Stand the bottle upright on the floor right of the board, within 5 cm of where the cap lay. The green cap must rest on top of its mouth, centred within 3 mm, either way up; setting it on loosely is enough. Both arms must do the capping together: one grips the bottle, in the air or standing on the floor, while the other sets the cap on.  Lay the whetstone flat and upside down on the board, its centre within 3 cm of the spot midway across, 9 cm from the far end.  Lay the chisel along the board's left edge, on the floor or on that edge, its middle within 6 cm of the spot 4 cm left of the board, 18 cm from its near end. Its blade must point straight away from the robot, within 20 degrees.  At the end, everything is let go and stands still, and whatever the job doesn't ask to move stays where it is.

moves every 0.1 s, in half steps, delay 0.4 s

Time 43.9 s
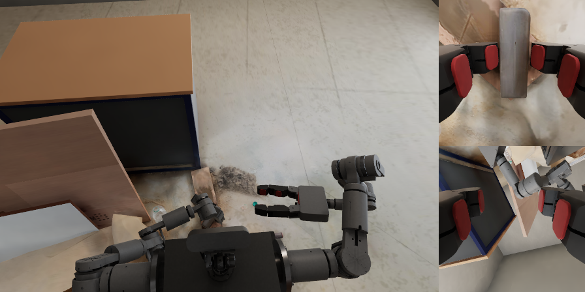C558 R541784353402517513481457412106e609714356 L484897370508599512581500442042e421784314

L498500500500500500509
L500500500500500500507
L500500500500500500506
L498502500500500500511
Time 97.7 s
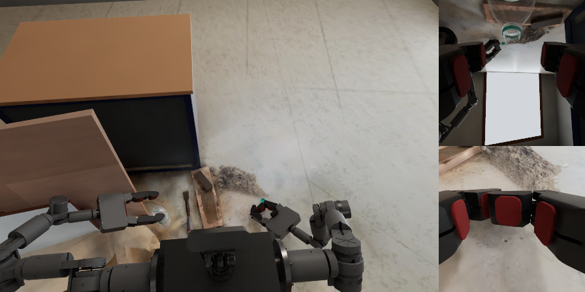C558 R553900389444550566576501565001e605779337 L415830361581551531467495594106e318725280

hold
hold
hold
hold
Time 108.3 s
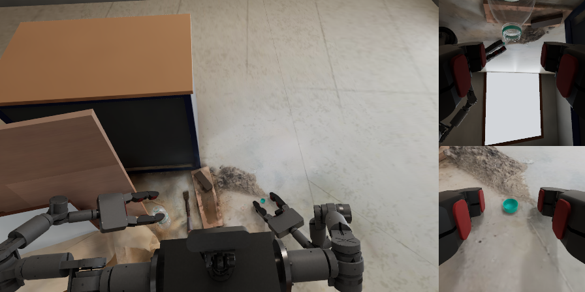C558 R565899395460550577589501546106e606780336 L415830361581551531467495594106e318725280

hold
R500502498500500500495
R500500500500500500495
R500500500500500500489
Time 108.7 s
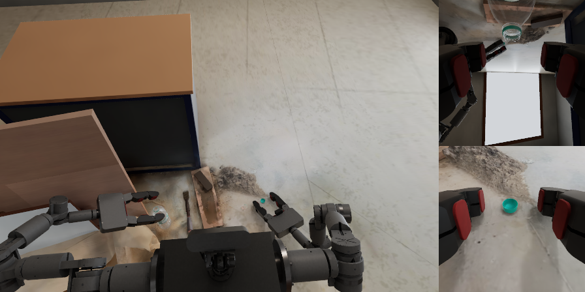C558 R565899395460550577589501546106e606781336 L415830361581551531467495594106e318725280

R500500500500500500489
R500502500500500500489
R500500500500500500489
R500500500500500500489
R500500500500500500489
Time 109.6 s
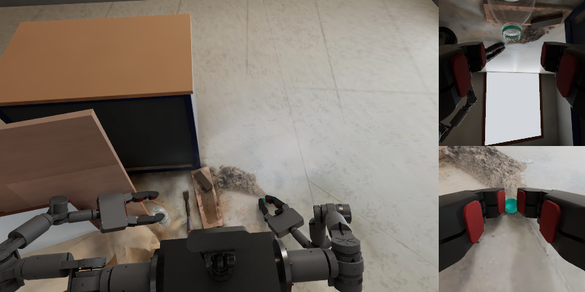C558 R565900396460550577589500546038e606781336 L415830361581551531467495594106e318725280

R500500500500500500495
hold
hold
hold
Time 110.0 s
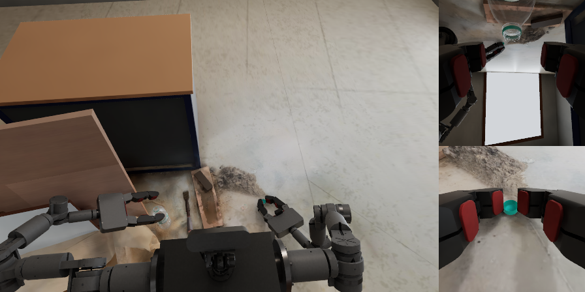C558 R565900395460550577589500546017e606781336 L415830361581551531467495594106e318725280

R500500500500500500505
hold
hold
hold
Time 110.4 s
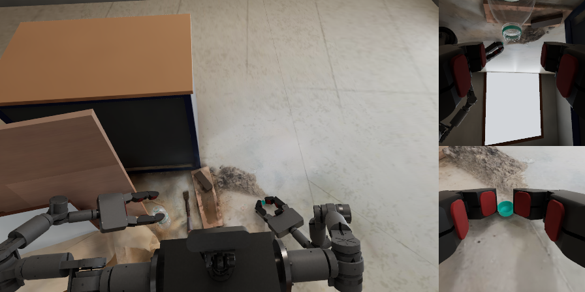C558 R565900395460550577589500546003e606780336 L415830361581551531467495594106e318725280

R500488500e502492506
R500460500e504472524
R498440502e507458535
R500446506e506464529
R500474502e503484512
R500492502
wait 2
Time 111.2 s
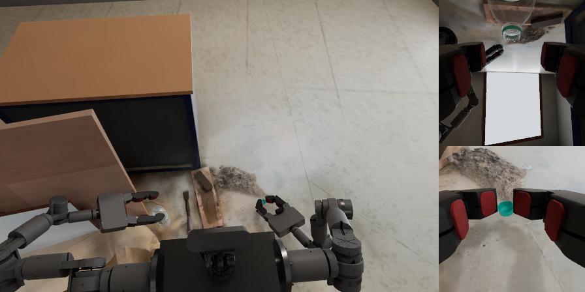C558 R565892395460550577589500545003e607776340 L415830361581551531467495594106e318725280

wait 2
R488492501500498502500e496496504
R460466503502490506500e487482515
R428432502503478510500e478462528
R408402499505470512500e467440539
R402378492505464512500e458422545
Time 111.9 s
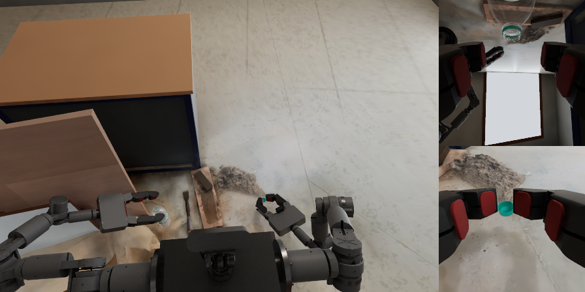C558 R565890395460550577589500546003e607772342 L415830361581551531467495594106e318725280

R415362483503460510500e454402546
R439354479502460506500e452386542
R470352480502462502500e451378532
R497352484500468496500e452374520
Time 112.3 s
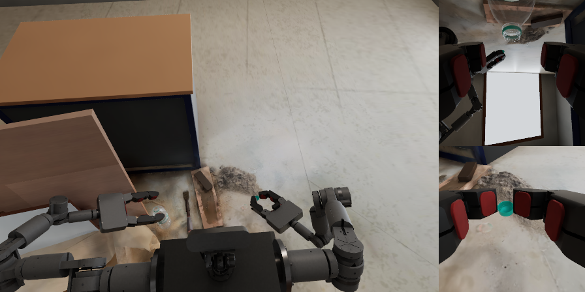C558 R550874394444545570580505560003e602763348 L415830361581551531467495594106e318725280

R521358492501476490500e455372510
R536364499501484488500e462380499
R542376503501490488500e469394489
R540392507503496490500e475414486
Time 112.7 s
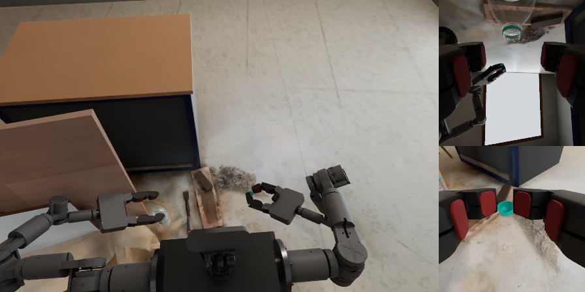C558 R540845390426543552560507580003e592741355 L415830361581551531467495594106e318725280

R532416507502500494500e483438487
R516448505502500496500e493462491
R506480500e496484496
hold
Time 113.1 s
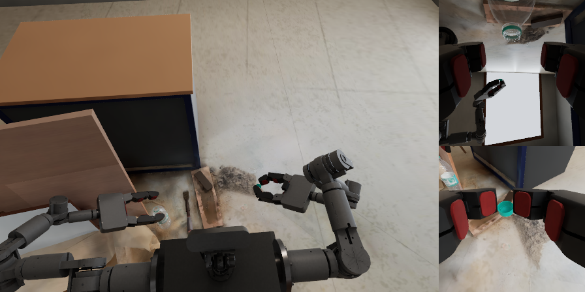C558 R547818390425549544551502586003e585718356 L415830361581551531467495594106e318725280

hold
hold
hold
L496510498498498502500
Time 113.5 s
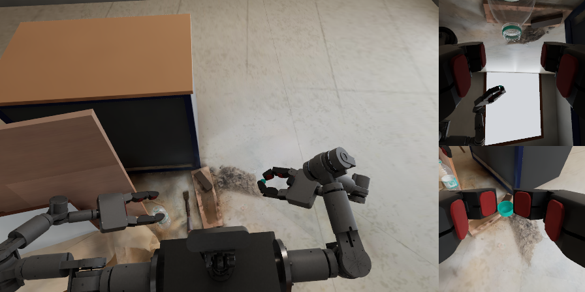C558 R551808391426550545551499586003e582709354 L415830361581551531467495594106e318725280

L492522495498496506500
L490526495497494508500
L488526495495494510500
L488526495495494510500
L490526495497496508500
L490520497498496506500
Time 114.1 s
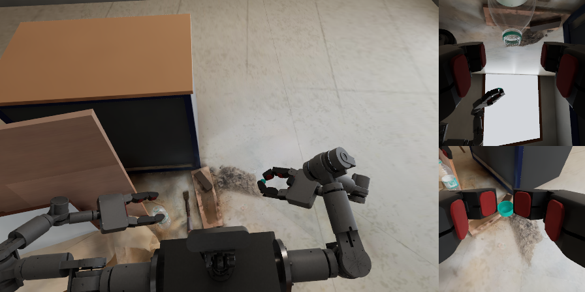C558 R551808391426550545551500586003e582709354 L414833361579553532465495594106e318724280

L492520495498496506500
L490524495497494508500
L489528493495494508500
L487528493495496508500
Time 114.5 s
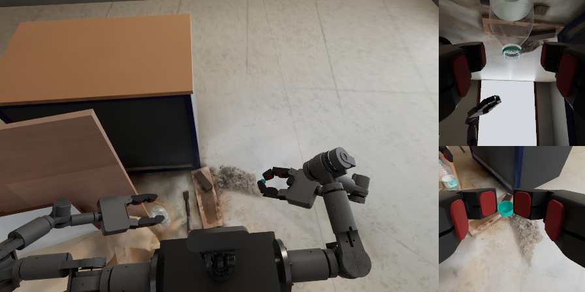C558 R551808391426550545551500586003e582709354 L412838360574558533462495592106e318722280

L488526495497496508500
L490526495497494508500
L492520495497496508500
L494520498
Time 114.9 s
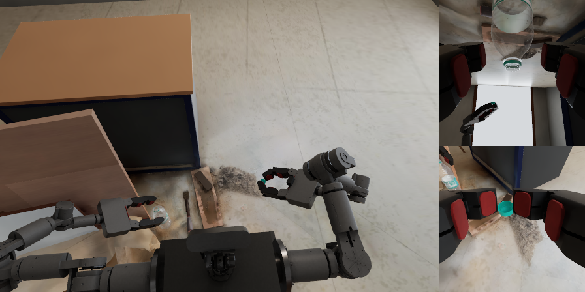C558 R551808391426550545551500586003e582709354 L410843359570563534459496591106e318720280

L496524500
L496524500
L498520498
L498518498
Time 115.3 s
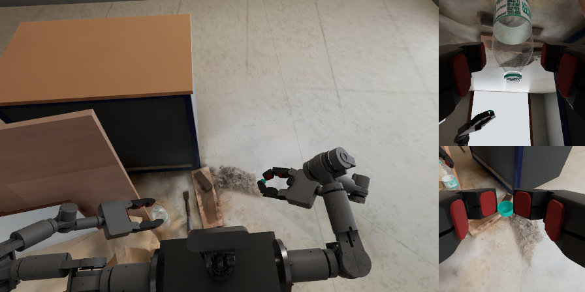C558 R551808391426550545551500586003e582709354 L409847358566567535456495590106e318720280

L498516498
L498516498
L500514498
L500512500
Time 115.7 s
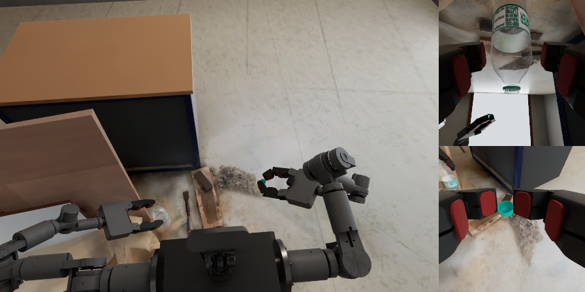C558 R551808391426550545551500586003e582709354 L407852358565567535457495590106e318724281

L500510500
L500510500
L500510500
L500508500e501516492
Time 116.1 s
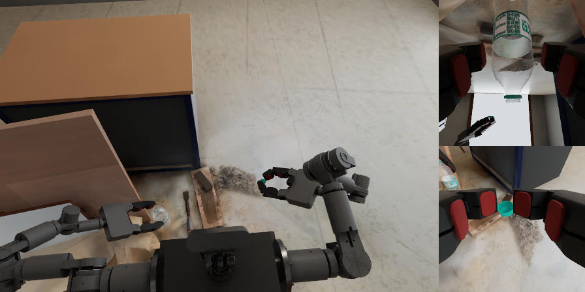C558 R551808391426550545551500586003e582709354 L407855357565567535457495590106e318726281

L502506500e501514490
L500510494
L500508496
L500504500
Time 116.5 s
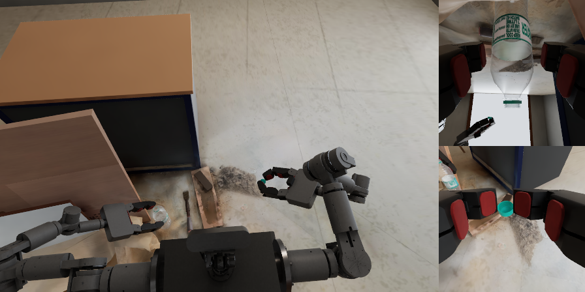C558 R551808391426550545551500586003e582709354 L407857358565567535456495590106e318728281

L500502500500500498495
L500500500500500500495
L500500500498500500492
L500500500498500500492
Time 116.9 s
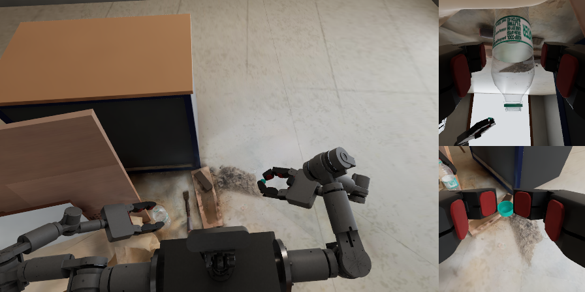C558 R551808391426550545551500586003e582709354 L407858357565567535457495590106e318730280

L500500500500500500492
L500500500500500500492
L500500498500500500492
L500500498500500500492
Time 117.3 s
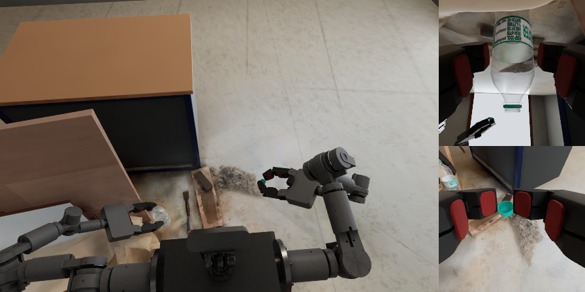C558 R551808391426550545551500586003e582709354 L407858357566567535457496590093e318731280

L500500500500500500492
L502500500500500500492
L502500500500500500492
L500500502500500500492
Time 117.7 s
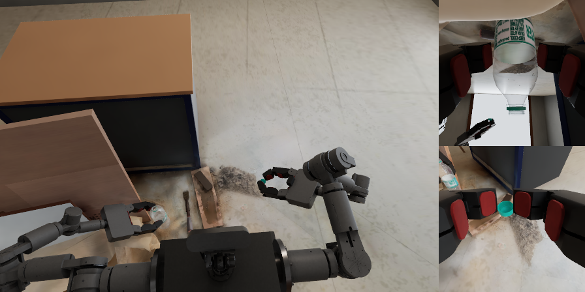C558 R551808391426550545551500586003e582709354 L407859357565568534457496590067e318731280

L500500500500500500492
L500500500500500500495
L500500500500498500495
L502494500500500500506
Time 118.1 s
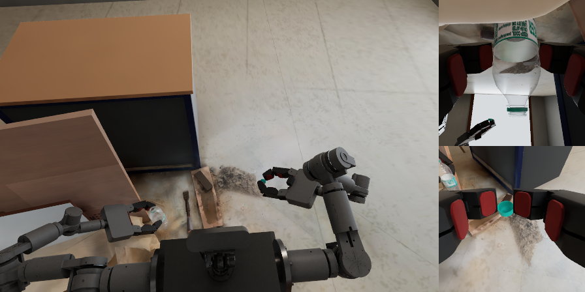C558 R551808391426550545551500586003e582709354 L407859357565568534457496590061e318731280

L500492498
L500488500
L500486500
L502490500
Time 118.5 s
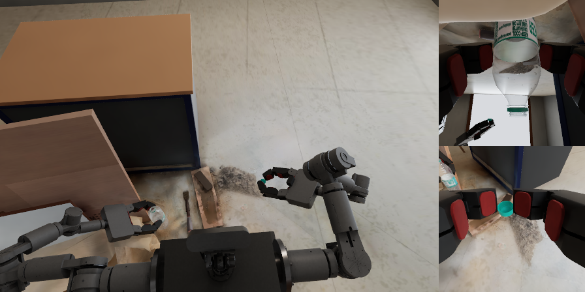C558 R551808391426550545551500586003e582709354 L407859357565568535456496590060e318731280

hold
hold
hold
hold
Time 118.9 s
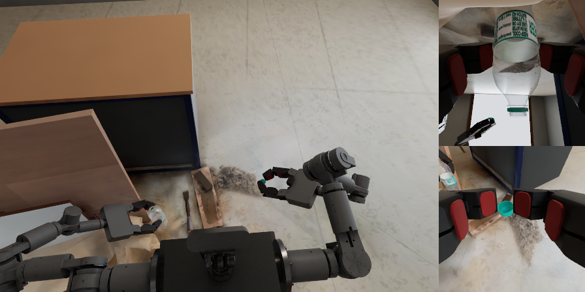C558 R551808391426550545551500586003e582709354 L407857357565568534457496590060e318729280

L510492503500500496500e500504500
L541472509503504490500e500516502
L581446517503510482500e504530504
L613422519504518476500e507544513
L635400515506526474500e512552525
L646388504506534478500e519554540
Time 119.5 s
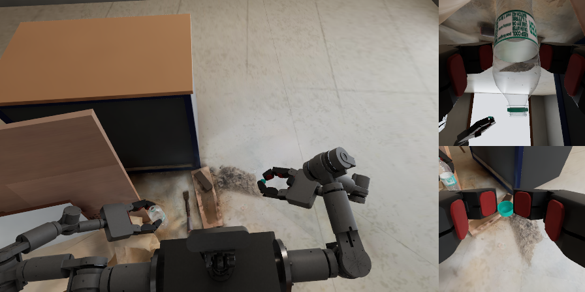C558 R551808391426550545551500586003e582709354 L409855357566566534457496590060e318729280

L645390492505540484500e527552558
L626404482507542493500e534542573
L612412479510544503500e543528588
L586432483511542515500e551512594
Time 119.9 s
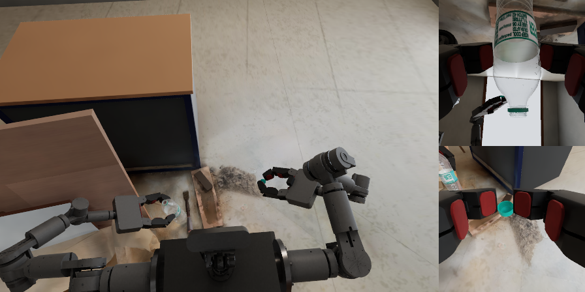C558 R551808391426550545551500586003e582709354 L433838360581553525471500596060e320738284

L561450495514536523500e556494599
L539464511516530527500e557478593
L522474524518522530500e558468583
L512476531518514528500e549466566
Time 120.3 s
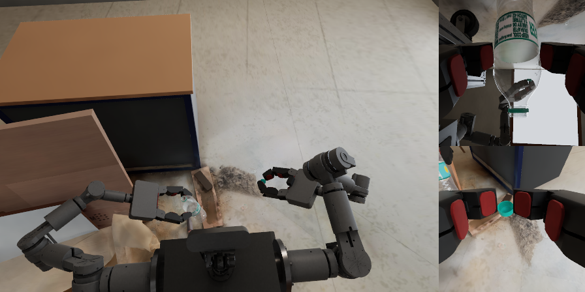C558 R551808391426550545551500586003e582709354 L459819356586551501501497600059e328746300

L502482530514508523500e538470547
L500488522509504515500e526480530
L501494510504502504500e509492511
hold
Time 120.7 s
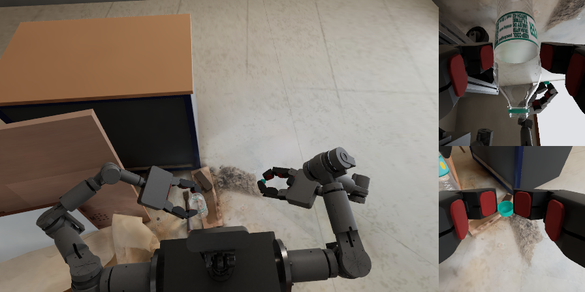C558 R551808391426550545551500586003e582709354 L467812359574567492521489597059e339742317

hold
hold
hold
L507504509e506504504
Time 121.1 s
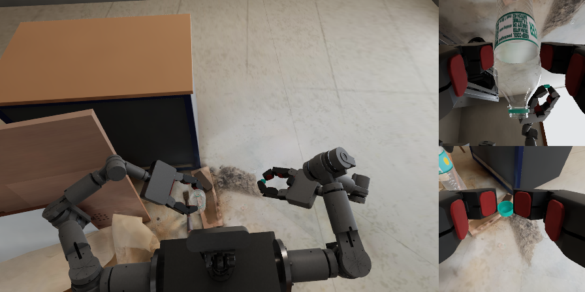C558 R551808391426550545551500586003e582709354 L467810362568573493525486596059e344738323

L528516528498494498500e521516514
L556530553498488496500e542530525
L582544573496484496500e565544537
L606558583494482494500e589556543
L620572582493480493500e603560538
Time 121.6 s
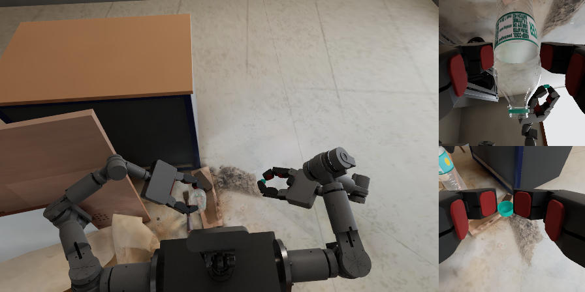C558 R551808391426550545551500586003e582709354 L469810364568573493524486596059e346740324

L639578573492480495500e620562534
L648580558492480495500e630558524
L653576538494482496500e631552513
L649572524496484498500e632544503
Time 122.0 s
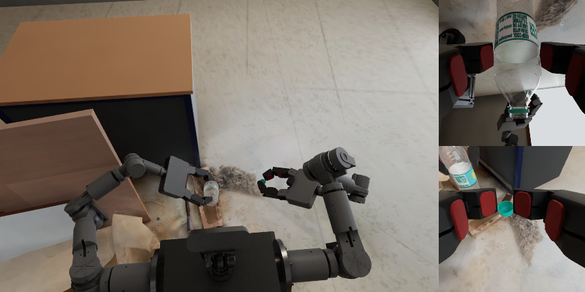C558 R551808391426550545551500586003e582709354 L486821379571570500512489599059e360749331

L642560507496488498500e627534494
L629544492498492498500e613524487
L601534488498492498500e589514485
L583520487e569508485
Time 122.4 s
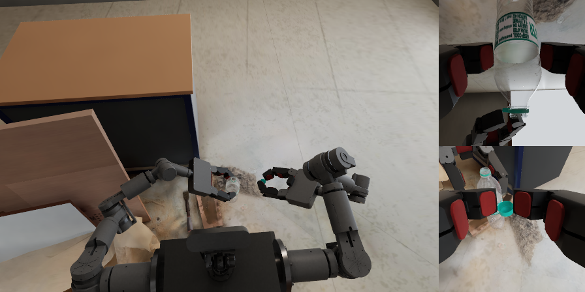C558 R551808391426550545551500586003e582709354 L516838391572569507497493600059e386760336

L549510490e543504491
L520502496e514502497
hold
hold
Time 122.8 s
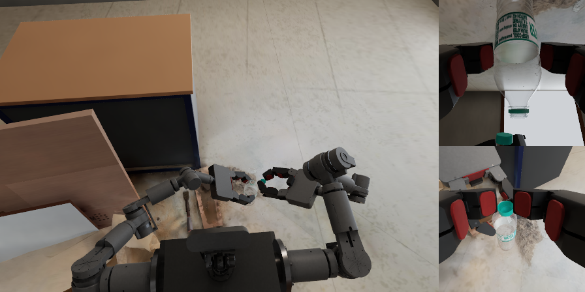C558 R551808391426550545551500586003e582709354 L541847389573568510491496599059e407765334

hold
hold
L500524500e503512492
L500574498502498500500e516526479
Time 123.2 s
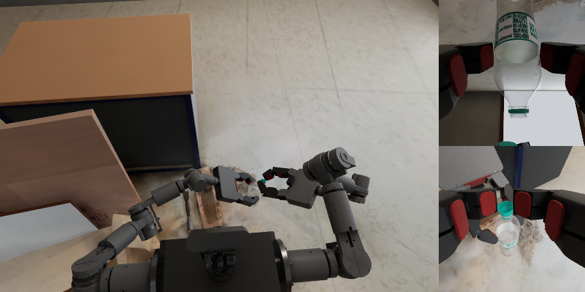C558 R551808391426550545551500586003e582709354 L545848389573568510491495599059e412765333

L501586492e518530477
L501546492e509516487
L502510496
L500502498502500500492
L498500500502500500495
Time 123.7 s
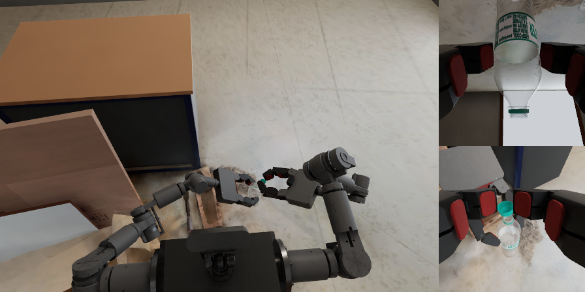C558 R551808391426550545551500586003e582709354 L544857389573568511490494599059e414767331

L500500500500500500495
L500500500500500500506
hold
hold
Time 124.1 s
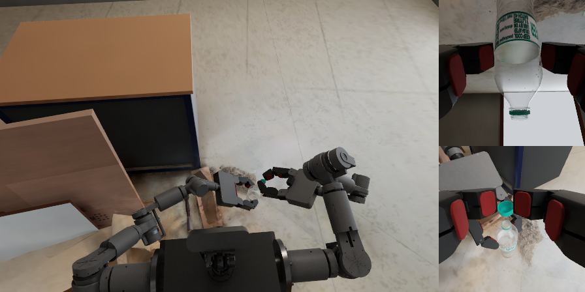C558 R551808391426550545551500586003e582709354 L545860388573567512490494599054e415769329

hold
hold
R486532501e498524504
R460586503e487562509
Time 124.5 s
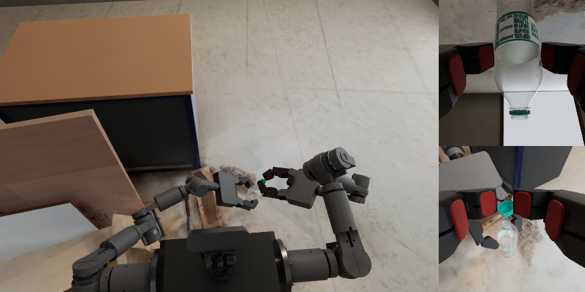C558 R551808391426550545551500586003e582710354 L545860388573567512490493599054e415769329

R456596500e487568507
R478552500e494538504
R496512500
hold
hold
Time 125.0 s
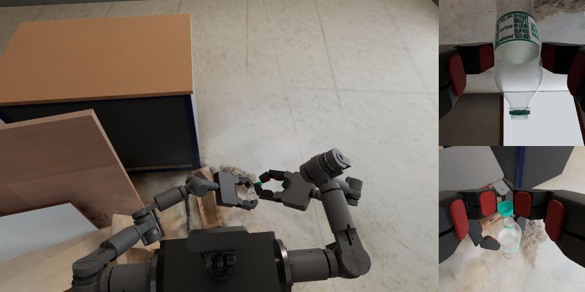C558 R546819390426550544551501586003e581715355 L545860388573567512490493599054e415769329

hold
R502500502e504504500
R502500504e504502500
R502500504e504502500
Re504502500
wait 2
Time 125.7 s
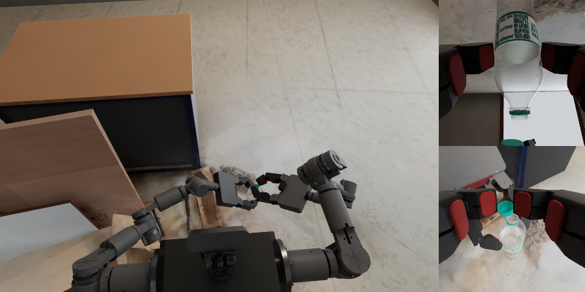C558 R544823390426550544551501586003e580720355 L545860388573567512490493599054e415770329

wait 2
R500500500500500500540
R500500500500500500540
R500500500500500500540
R500500500500500500540
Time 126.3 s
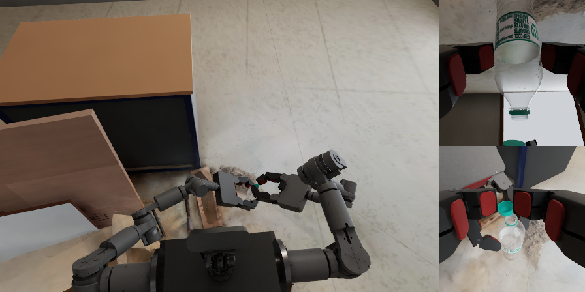C558 R544823391426550544551500586003e580719355 L545860388573567512490493599054e415770329

R500500500500500500540
R500500500500500500524
R500500500500500500508
hold
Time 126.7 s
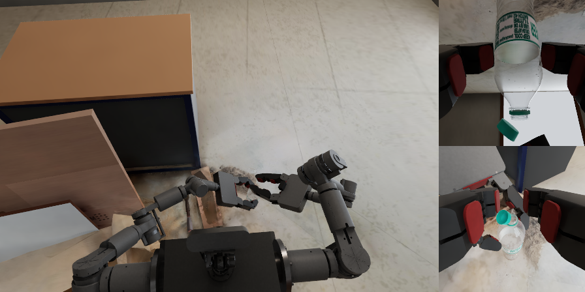C558 R544823391426550544551500586073e580719355 L545860388573567512490493599054e415770329

hold
hold
hold
hold
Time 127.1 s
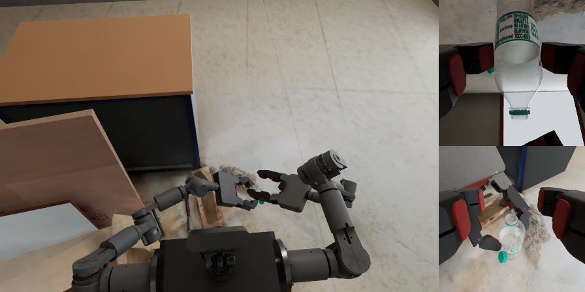C558 R544823391426550544551500586106e580719355 L545860388573567512490493599054e415770329

hold
hold
hold
hold
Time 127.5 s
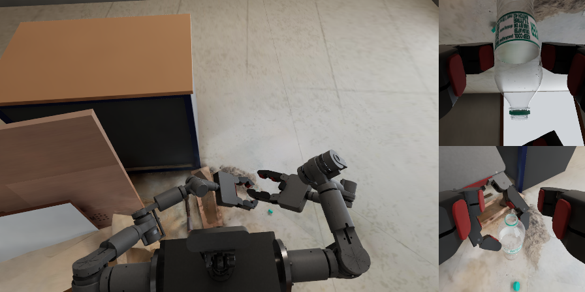C558 R544823391426550544551500586106e580719355 L545860388573567512490493599054e415770329

hold
hold
hold
hold
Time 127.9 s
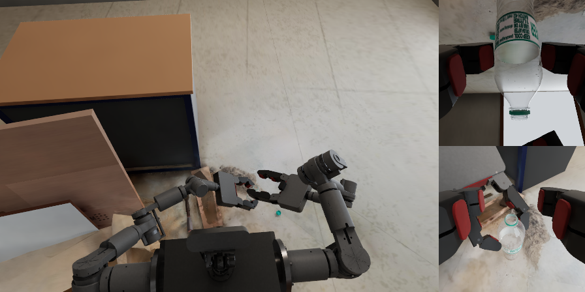C558 R544823391426550544551500586106e580719355 L545860388573567512490493599054e415770329

hold
hold
hold
hold
